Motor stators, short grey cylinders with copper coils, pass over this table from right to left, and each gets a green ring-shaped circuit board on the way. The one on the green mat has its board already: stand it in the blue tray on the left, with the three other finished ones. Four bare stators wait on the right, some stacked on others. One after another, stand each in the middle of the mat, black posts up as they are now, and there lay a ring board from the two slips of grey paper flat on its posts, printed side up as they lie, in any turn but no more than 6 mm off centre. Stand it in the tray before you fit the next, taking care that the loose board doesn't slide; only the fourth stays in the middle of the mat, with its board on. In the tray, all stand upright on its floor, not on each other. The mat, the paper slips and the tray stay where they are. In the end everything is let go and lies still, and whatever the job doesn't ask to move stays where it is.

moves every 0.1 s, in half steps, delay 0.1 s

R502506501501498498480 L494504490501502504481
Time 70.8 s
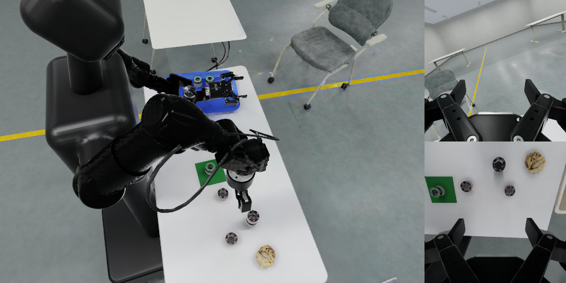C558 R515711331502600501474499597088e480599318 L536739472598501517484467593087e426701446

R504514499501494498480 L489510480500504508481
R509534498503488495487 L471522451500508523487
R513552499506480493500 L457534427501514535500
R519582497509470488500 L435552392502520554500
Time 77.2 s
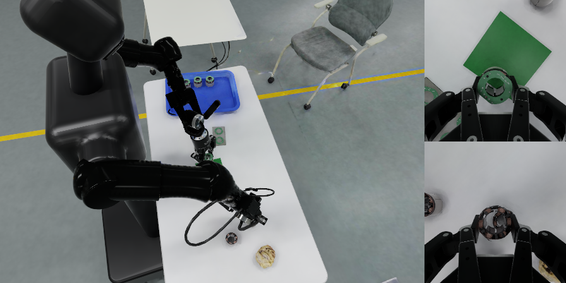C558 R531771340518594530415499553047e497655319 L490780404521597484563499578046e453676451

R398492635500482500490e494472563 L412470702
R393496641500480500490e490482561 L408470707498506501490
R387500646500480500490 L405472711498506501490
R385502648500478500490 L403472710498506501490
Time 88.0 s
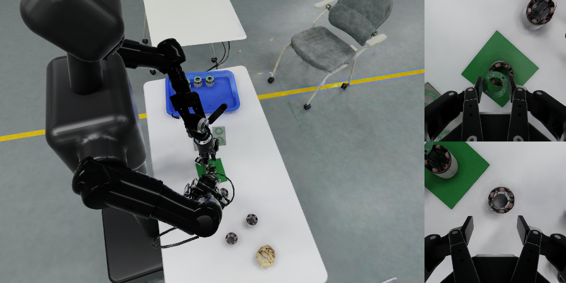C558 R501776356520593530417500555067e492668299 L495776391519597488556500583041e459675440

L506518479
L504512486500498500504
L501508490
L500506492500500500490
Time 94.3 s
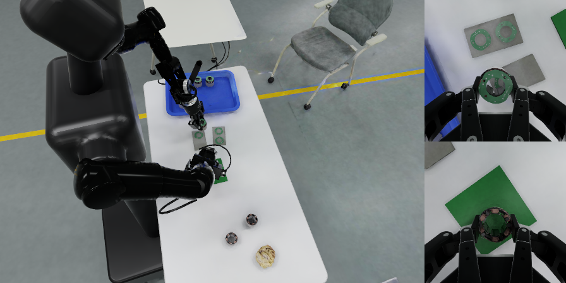C558 R496783388512593534406499534046e487677326 L482776446529596494522500598046e437666474

R492518514e480526507 L441494724500448500490e409468548
R495516511e481524501 L442500721500448500490e420480537
R496510507 L451520686498456499490
R498506506 L461538657501464498490
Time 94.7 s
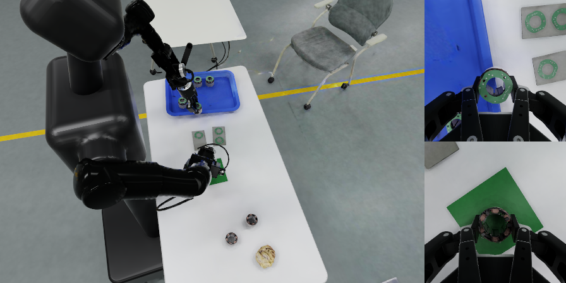C558 R495785389511593534405500532046e485679328 L476776470529596500502500600046e427663480

L470550614500474500490
L479554581501482498490
L487550550499488498490
L494544530499492498490
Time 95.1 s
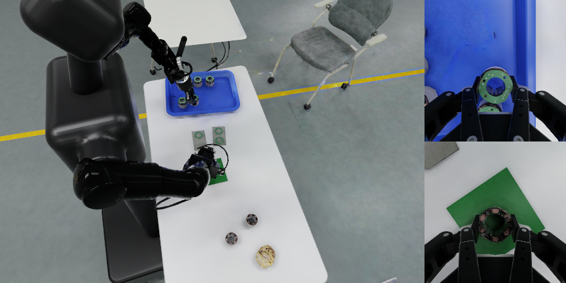C558 R495786390511593534405500532046e484680328 L472781486529596504491499600046e424666480

Re495510488 L498536516
Re495510488 L500528508
L501520502
L504512499
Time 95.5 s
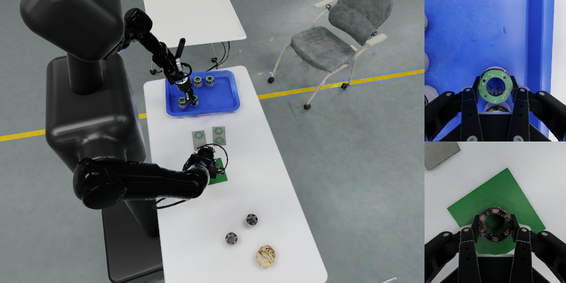C558 R494786390511593534405499532046e483681327 L471785488529596504489499599046e425669478

R501498496500500500515 L505506497498500499516
R501498498500500500515 L505504497498500499516
R498500499500498500512 L505502495498500499512
R496500501 L503502495
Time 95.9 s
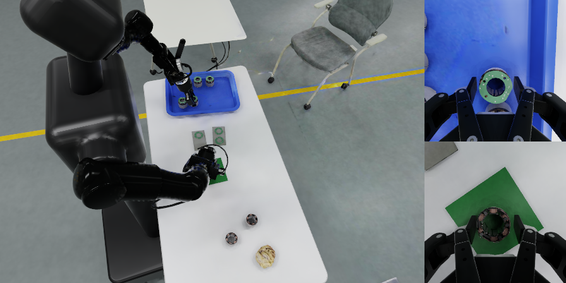C558 R495785390511593534405500532060e483682326 L471786488529596504489500599060e425670478

R496500501 L501502496
hold
hold
hold
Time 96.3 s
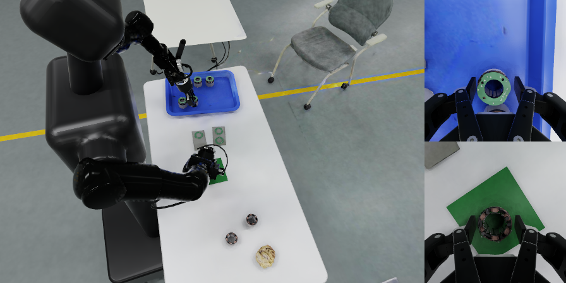C558 R494786390511593534405499532060e483682326 L471786488529596503488500599060e425671478

hold
R503498503
R503498503
hold
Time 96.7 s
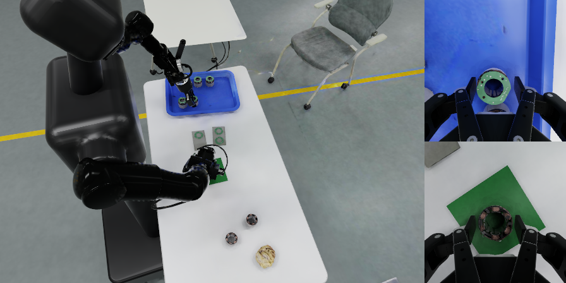C558 R494786390511593534405499531060e483682326 L471786488529596503488500599060e425671478

hold
hold
hold
hold
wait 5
